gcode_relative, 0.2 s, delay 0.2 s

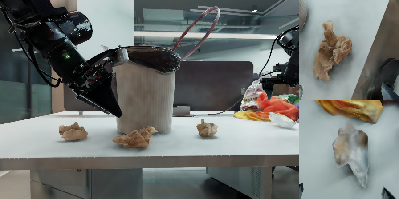R 535 -468 109, 63 -21 -75, -41 -91 -9, 87. L 300 84 91, 29 -58 -77, -87 -48 4, 86. Camera -33 -7 122, 100 2 -2, 2 -100 0

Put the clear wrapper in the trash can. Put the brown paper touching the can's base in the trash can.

T1 G91 G1 X0.5 Y-3.1 Z-4.0 A-1.5 B0.9 C0.0 S87.2
T2 G91 G1 X-0.1 Y-0.7 Z-0.1 A0.0 B0.3 C0.0 S87.4
